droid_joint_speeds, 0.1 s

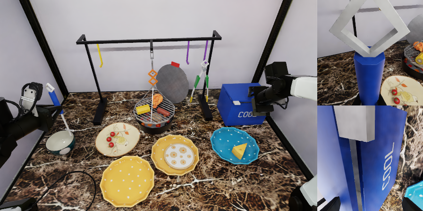R joints 0 92 69 -31 -2 90, 420 -401 146, 58 2 -82, -82 1 -58, 79. L joints 10 45 32 -2 30 8, 309 367 250, 91 -35 -24, -36 -93 0, 18. Camera -173 13 659, 76 -1 -65, -2 -100 -2

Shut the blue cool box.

[0.00, -0.02, -0.01, 0.01, 0.00, 0.00, 0.15, 0.00, 0.00, 0.00, 0.00, 0.00, 0.00, 0.89]
